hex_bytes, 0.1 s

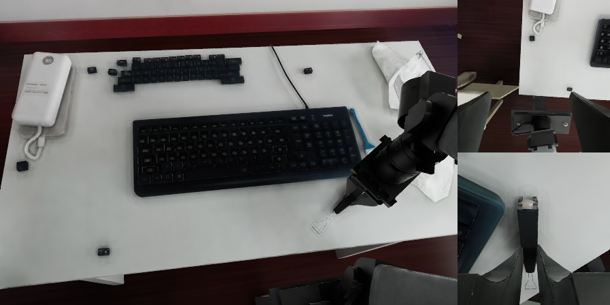R 273 543 171, 7 100 5, 64 -1 -77, 14. L -310 242 179, -9 88 47, 98 0 19, 87. Camera 558, 8 91 41, 100 -8 0

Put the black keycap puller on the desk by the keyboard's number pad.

8027FC7FC80B807801FFF7DD83D8317B37BC8EB7B5
